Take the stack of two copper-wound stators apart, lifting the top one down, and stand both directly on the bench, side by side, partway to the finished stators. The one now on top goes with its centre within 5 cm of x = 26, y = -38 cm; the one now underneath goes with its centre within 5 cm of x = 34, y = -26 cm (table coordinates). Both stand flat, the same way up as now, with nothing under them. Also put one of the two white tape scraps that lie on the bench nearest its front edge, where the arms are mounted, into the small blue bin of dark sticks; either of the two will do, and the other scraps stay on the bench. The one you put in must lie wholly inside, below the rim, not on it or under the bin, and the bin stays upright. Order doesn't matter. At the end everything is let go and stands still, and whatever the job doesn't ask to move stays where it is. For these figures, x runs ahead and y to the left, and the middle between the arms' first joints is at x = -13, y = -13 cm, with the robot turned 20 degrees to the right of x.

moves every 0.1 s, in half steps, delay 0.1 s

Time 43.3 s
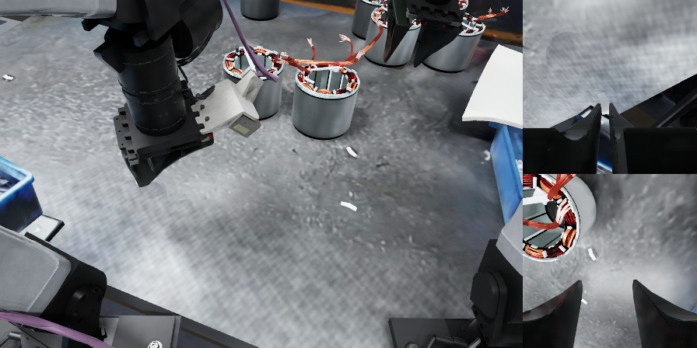C545 R556572391483592535599516505049 L463588336502599515540513409008

L408468520514470511494
L409470516514472511494
L406474511514472513494
L405478507514470513494
L407482504514472513494
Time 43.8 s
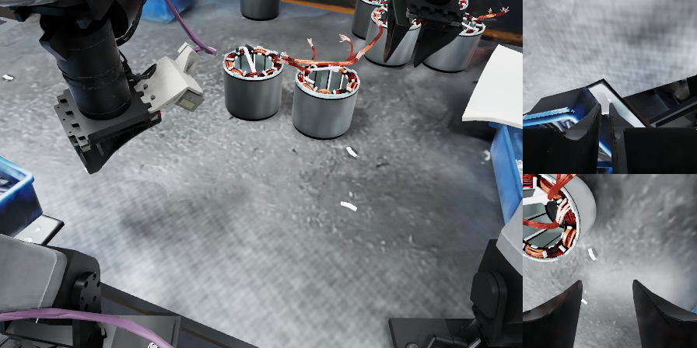C545 R556572391483592535599516505049 L446585338495598520559520422008

L407486497512470513494
L404490489510470512494
L407492485507472514494
L408494479507472514494
L410496473507470514494
